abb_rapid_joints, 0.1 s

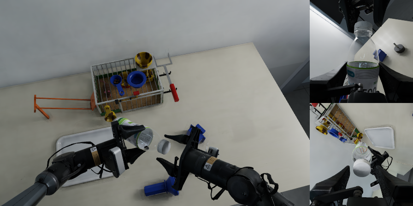R joints 32 55 -34 40 18 110, 234 -107 263, 63 60 -49, -77 50 -39, 62. L joints -28 105 -49 62 -58 17, 293 -48 216, 21 -97 -16, -61 0 -79, 69. Camera 68 -40 864, 46 -10 -88, -21 -98 0
T_ROB_R: MoveAbsJ [31.7,54.7,-34.1,40.4,18.1,109.7], vmax, fine, tool0;
T_ROB_R: g_MoveTo 61.7;
T_ROB_L: MoveAbsJ [-27.7,105.1,-49.2,61.8,-57.8,17.3], vmax, fine, tool0;
T_ROB_L: g_MoveTo 69.0;

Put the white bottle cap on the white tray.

T_ROB_R: MoveAbsJ [32.5,55.0,-33.5,38.4,15.9,112.3], vmax, fine, tool0;
T_ROB_R: g_MoveTo 60.5;
T_ROB_L: g_MoveTo 54.5;
